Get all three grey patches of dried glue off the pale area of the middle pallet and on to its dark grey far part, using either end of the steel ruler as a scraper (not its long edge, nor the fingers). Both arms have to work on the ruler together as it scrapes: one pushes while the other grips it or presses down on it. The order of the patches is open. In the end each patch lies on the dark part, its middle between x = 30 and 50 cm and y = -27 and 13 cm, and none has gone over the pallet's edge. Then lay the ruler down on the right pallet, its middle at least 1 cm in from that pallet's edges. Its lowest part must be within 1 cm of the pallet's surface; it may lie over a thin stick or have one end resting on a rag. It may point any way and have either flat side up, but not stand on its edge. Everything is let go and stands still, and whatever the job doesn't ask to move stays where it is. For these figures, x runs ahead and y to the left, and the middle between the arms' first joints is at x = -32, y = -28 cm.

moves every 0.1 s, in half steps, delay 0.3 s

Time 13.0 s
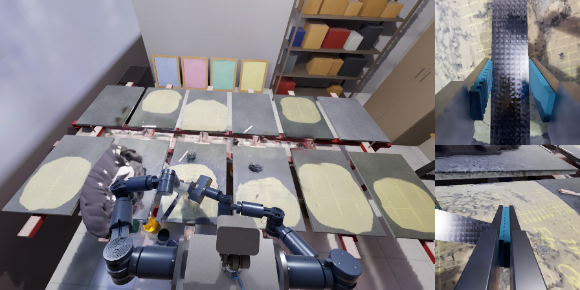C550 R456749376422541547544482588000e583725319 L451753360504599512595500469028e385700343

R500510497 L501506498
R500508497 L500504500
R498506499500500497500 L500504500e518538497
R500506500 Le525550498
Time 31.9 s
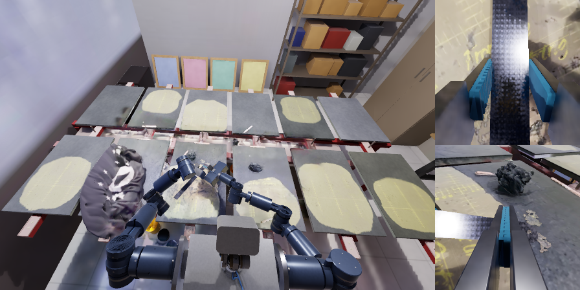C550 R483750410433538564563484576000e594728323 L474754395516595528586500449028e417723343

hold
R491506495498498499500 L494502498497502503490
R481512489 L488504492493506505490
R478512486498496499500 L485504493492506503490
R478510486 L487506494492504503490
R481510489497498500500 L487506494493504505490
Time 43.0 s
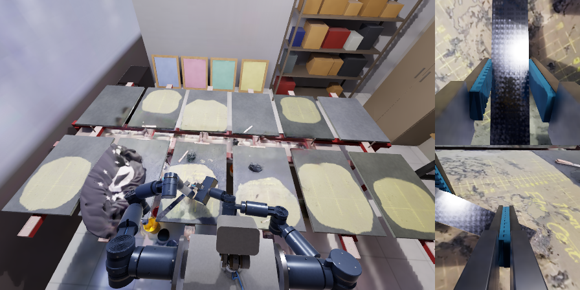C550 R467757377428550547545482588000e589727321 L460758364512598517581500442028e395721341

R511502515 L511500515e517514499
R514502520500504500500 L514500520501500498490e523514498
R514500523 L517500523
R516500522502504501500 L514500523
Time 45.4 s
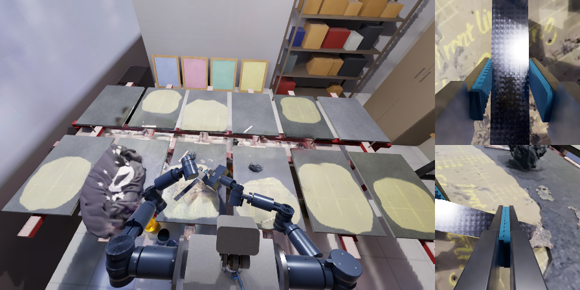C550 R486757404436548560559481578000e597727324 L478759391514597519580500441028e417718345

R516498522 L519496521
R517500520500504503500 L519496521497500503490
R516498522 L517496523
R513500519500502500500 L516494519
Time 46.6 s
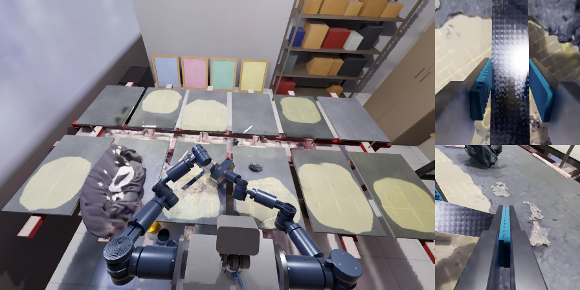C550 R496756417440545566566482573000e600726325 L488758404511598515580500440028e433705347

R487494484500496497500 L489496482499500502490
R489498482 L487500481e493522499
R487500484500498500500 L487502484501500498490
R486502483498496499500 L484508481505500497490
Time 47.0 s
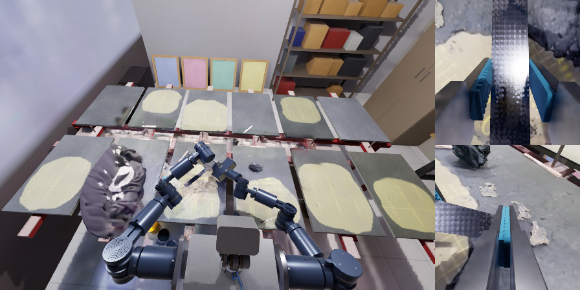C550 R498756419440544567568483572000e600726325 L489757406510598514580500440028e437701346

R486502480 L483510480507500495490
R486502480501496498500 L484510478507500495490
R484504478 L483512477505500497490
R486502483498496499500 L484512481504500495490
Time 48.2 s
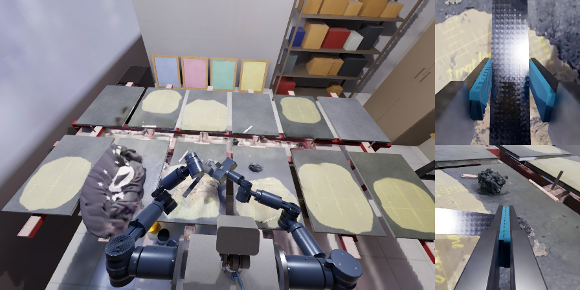C550 R498738411436536568567481572000e606727326 L487744396517593531588500453028e430717344

hold
hold
hold
R507500501498502499500e503500500
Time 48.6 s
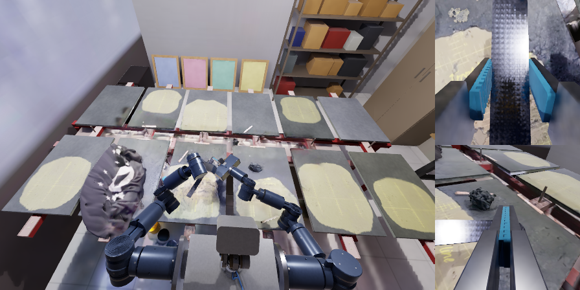C550 R500730413436531570568481571000e608728326 L490738396517591536590500457028e433714345

R532498506492506501500e516500503
R562496508485510505500e536500504
R588494508478512507500e553500503
R609492499471512506500e564498502
R622488481468512507500e577496500
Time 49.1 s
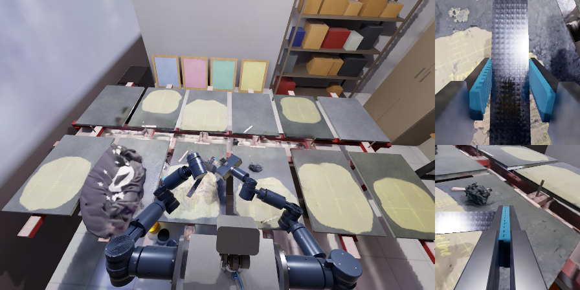C550 R505732413438534571571484569000e611728326 L490738396517591536590500457028e433714345

R632482460468508507500e586494495
R634476439469502505500e591492489
R634472415472498499500e594490483
R634470393477492493500e593486477
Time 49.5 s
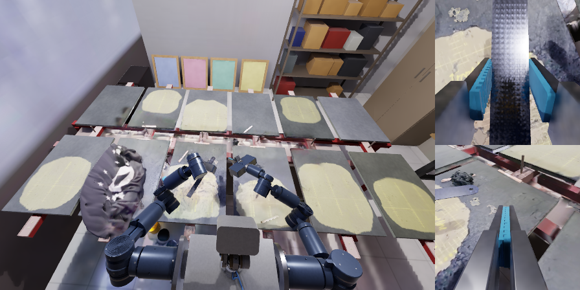C550 R533729409442548566577506564000e628727326 L490738396517591536591500457028e433714345

R633472377484488488500e594488470
R630478367490486484500e589488463
R627488364495484478500e582486460
R622500370499486473500e574486460
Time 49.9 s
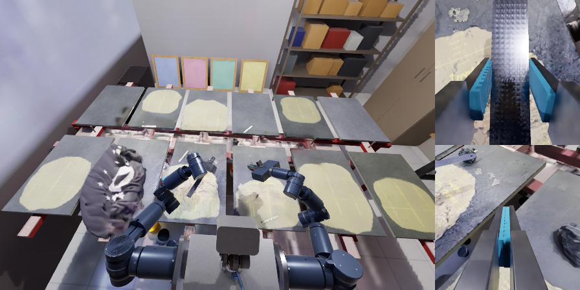C550 R559723389441560554574514565000e645725322 L490738396517591536591500457028e433714345

R613510384504488471500e564488460
R600516402505490470500e553488463
R585516423505492473500e542488470
R563512446504496480500e528492477
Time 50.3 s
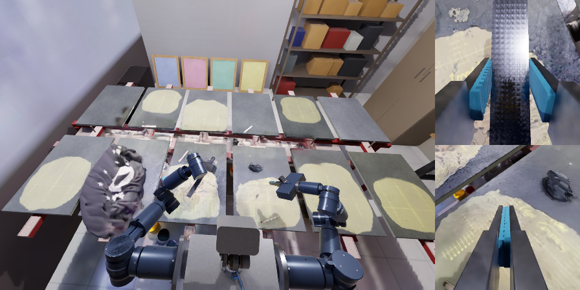C550 R586721360447571546568503573000e662722314 L490738396517591536591500458028e433714345

R535508469502498489500e516496487
R512504489e505498494
hold
hold
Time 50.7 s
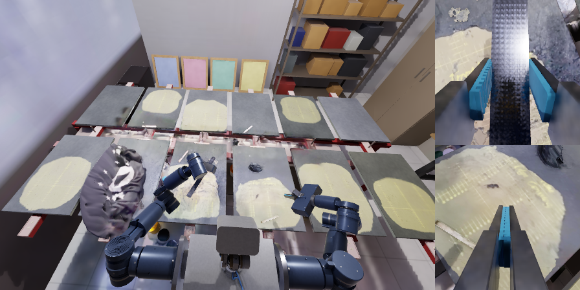C550 R602724345458578546563489577000e670720308 L490738396517591536591500458028e433714345

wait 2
L513508500500498500490e507502498
L548528499501490496490e526510491
L592548492503484490490e547520482
L625562481505482485490e562526474
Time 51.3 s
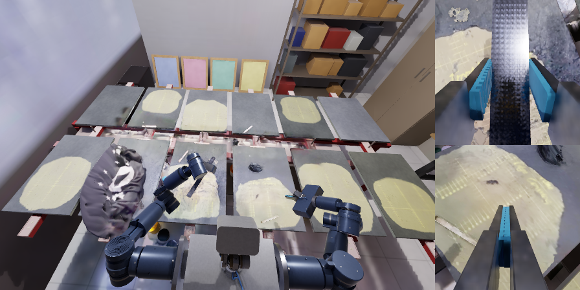C550 R603724345458578546563488577000e670720308 L490738397517591537591500458028e434715344

L648564472507480482490e573528465
L661558459508482478490e578526459
L656544450511486475490e569522457
L641528447509492474490e559518459
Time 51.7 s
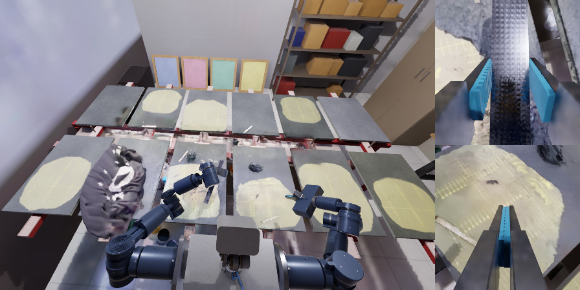C550 R603724345458578546563488577000e670720308 L516751393520588543596491473028e446719339

L610514455507496480490e547512467
L567504471505498488490e530504478
L526500488e509502492
L504500498
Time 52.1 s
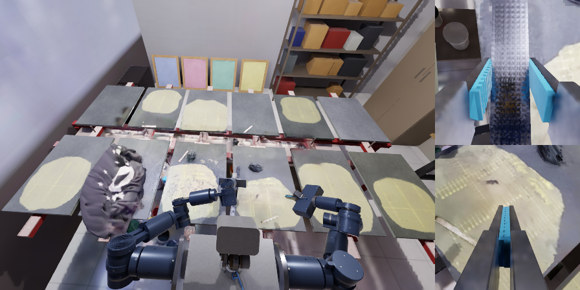C550 R603724345458578546563488577000e670720308 L543757384531581550595476480028e457723332

hold
hold
hold
L500512500
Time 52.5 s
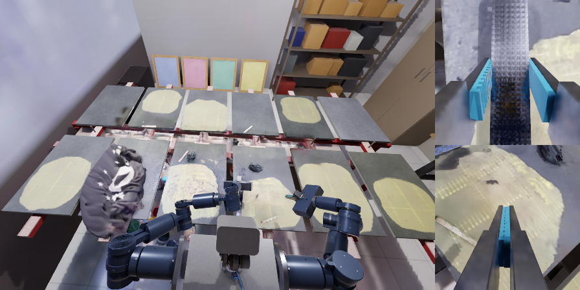C550 R603724345458578546563488577000e670720308 L549758382533579551594473480028e461723329

L500524500
L500520500
L500508500e507520482
Le509516484
L498500499498500499514
L498500499500500500513
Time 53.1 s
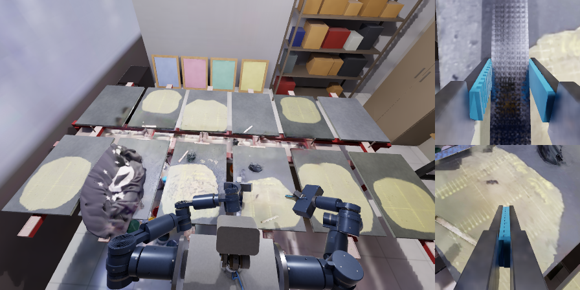C550 R603724345458578546563488577000e670720308 L549761382533579552594473480028e461725329

L500500500500500500508
hold
hold
hold
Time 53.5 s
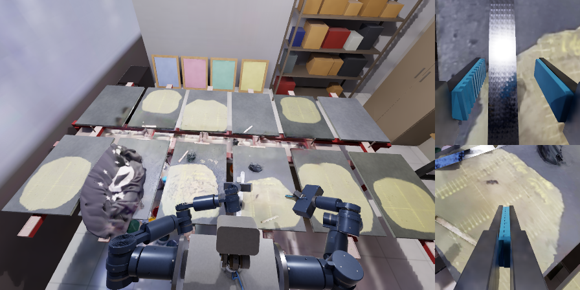C550 R603724345458578546563488577000e670720308 L549761382534579551594473480042e461727327

L480460496500500500508
L460420492500500500508
L454408492500500500511
L454410492500500500509
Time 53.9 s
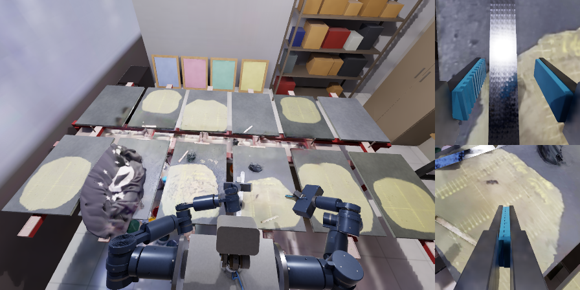C550 R603724345458578546563488577000e670720308 L548758381534579551594472480048e461726328

L454410492500500500511
L454410492500500500509
L474448496
L494488500
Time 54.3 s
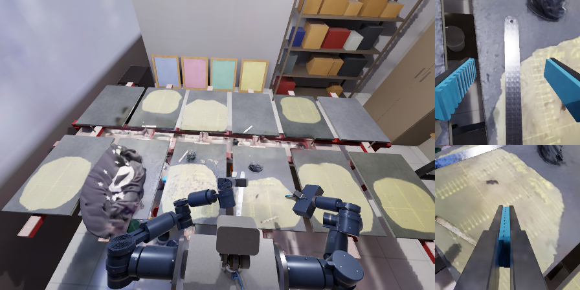C550 R603724345458578546563488577000e670720308 L538740379534579551594472480063e459722331

hold
hold
hold
hold
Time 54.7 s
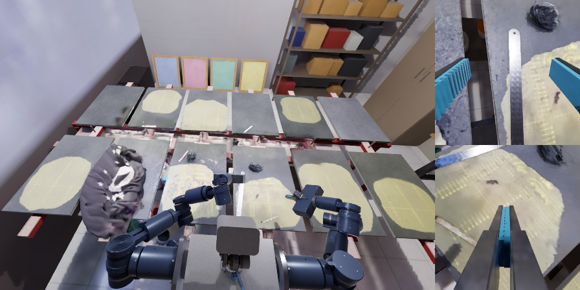C550 R603724345458578546563488577000e670720308 L534731379534579551594472481068e459717333

hold
hold
hold
hold
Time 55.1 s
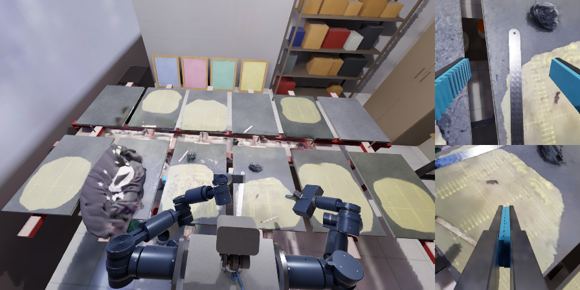C550 R603724345458578546563488577000e670720308 L534731379534579551594472481068e459717333

hold
hold
hold
hold
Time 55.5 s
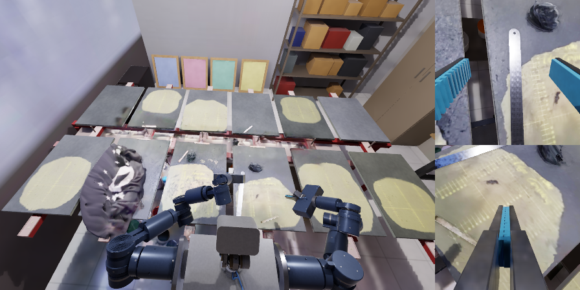C550 R603724345458578546563488577000e670720308 L534731379534579551594472481068e459717333

done
